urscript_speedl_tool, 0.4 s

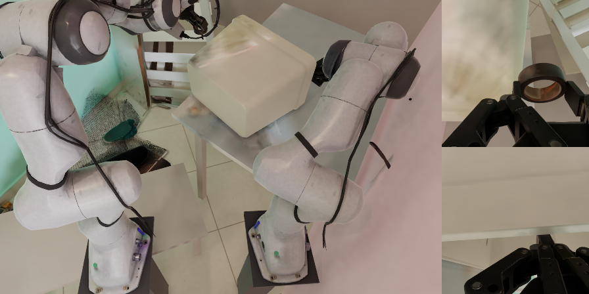R 359 744 909, -98 15 12, -14 -99 3, 0. L -58 615 1002, 38 79 48, -76 -3 65, 53. Camera 916, 3 81 58, 100 -4 0

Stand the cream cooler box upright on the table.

speedl(in_tool([0.061, 0.000, 0.001, -0.01, 0.10, -0.01]), a=5) # right
rq_move(255) # right
speedl(in_tool([0.046, 0.102, 0.014, 0.07, 0.03, 0.10]), a=5) # left
rq_move(219) # left
